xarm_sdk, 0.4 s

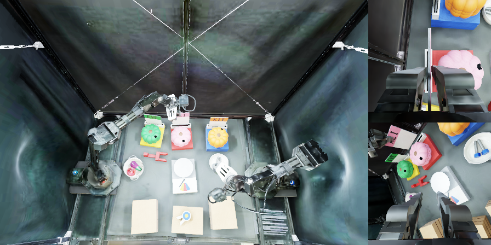R -3 -147 329, 47 44 -76, -41 -65 -64, 23. L 330 25 219, 5 -52 -85, -100 -9 -1, 4. Camera -227 4 1244, 44 0 -90, 1 -100 1
right.set_servo_cartesian([-2.9, -147.5, 329.3, -140.1, -7.4, -38.2])
right.set_gripper_position(306)
left.set_servo_cartesian([330.3, 25.1, 219.5, -179.5, -31.4, -85.2])
left.set_gripper_position(50)

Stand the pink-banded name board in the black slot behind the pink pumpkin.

right.set_servo_cartesian([-2.3, -143.3, 331.2, -139.5, -7.9, -38.2])
right.set_gripper_position(315)
left.set_servo_cartesian([335.6, 25.5, 200.1, -180.2, -29.5, -84.3])
left.set_gripper_position(0)
